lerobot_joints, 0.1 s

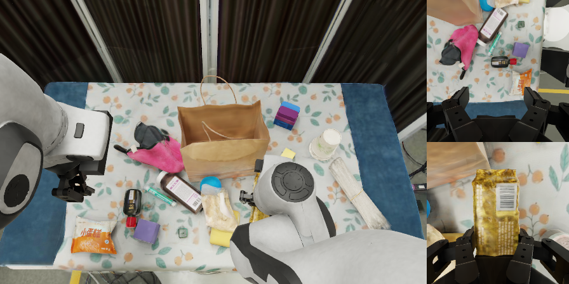R joints 3 -1 14 -163 -4 167 -18, 370 -135 69, 10 1 -100, -11 -99 -2, 49. L joints -1 -37 -3 -147 -1 112 40, 362 223 336, 5 1 -100, -100 -3 -5, 76. Camera 200 -25 860, 40 4 -92, 6 -100 -2
{"right_j1.pos": 3.4, "right_j2.pos": -0.9, "right_j3.pos": 13.8, "right_j4.pos": -162.6, "right_j5.pos": -3.8, "right_j6.pos": 167.3, "right_j7.pos": -18.1, "right_grip.pos": 58, "left_j1.pos": -1.3, "left_j2.pos": -37.5, "left_j3.pos": -3.3, "left_j4.pos": -146.8, "left_j5.pos": -1.3, "left_j6.pos": 112.1, "left_j7.pos": 39.9, "left_grip.pos": 89}

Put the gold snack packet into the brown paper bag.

{"right_j1.pos": 3.9, "right_j2.pos": -9.8, "right_j3.pos": 13.3, "right_j4.pos": -160.4, "right_j5.pos": 13.1, "right_j6.pos": 152.8, "right_j7.pos": -30.3, "right_grip.pos": 58, "left_j1.pos": -1.9, "left_j2.pos": -34.6, "left_j3.pos": -5.0, "left_j4.pos": -142.9, "left_j5.pos": -2.2, "left_j6.pos": 110.5, "left_j7.pos": 37.1, "left_grip.pos": 89}
